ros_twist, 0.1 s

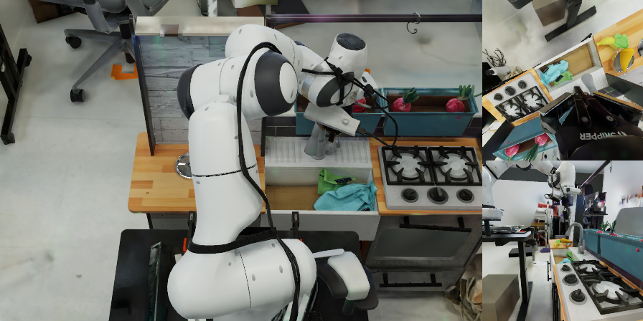R 591 -212 210, 0 1 -100, 39 92 1, 0. Camera -485 -23 1508, 60 3 -80, 5 -100 0

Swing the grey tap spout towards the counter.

twist: {linear: {x: -0.003, y: 0.000, z: -0.002}, angular: {x: 0.00, y: 0.00, z: 0.00}}
gripper: {position: 0.000}
